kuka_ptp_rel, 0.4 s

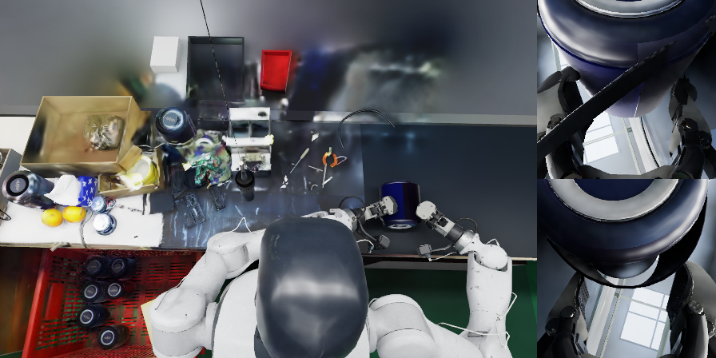R joints -118 -31 116 -79 -131 26 -66, 346 -445 83, 64 73 -21, -2 30 96, 75. L joints 43 -102 -11 -67 150 -13 -7, 355 -341 72, 37 -89 -28, -1 30 -96, 73. Camera 79 44 1219, 30 1 -95, 2 -100 -1

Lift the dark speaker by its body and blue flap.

R: PTP_REL {A1 0.76, A2 0.44, A3 -0.57, A4 -1.96, A5 -0.51, A6 -1.60, A7 1.79}
R: GRIP(118.1)
L: PTP_REL {A1 -1.27, A2 0.22, A3 -1.19, A4 -1.90, A5 -0.76, A6 -2.05, A7 0.07}
L: GRIP(117.6)
